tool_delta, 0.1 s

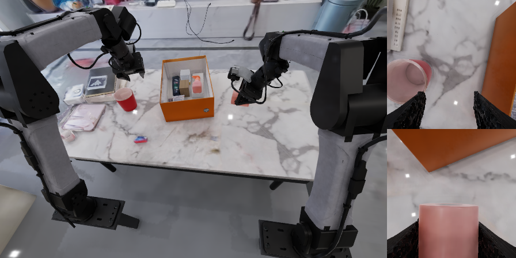R 136 465 463, -48 86 14, 33 3 94, 52. L -263 398 548, -7 94 35, 98 -1 21, 54. Camera 552, -7 81 58, 100 8 0

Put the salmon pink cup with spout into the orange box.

R552513452479503519459 L500500500500500500501
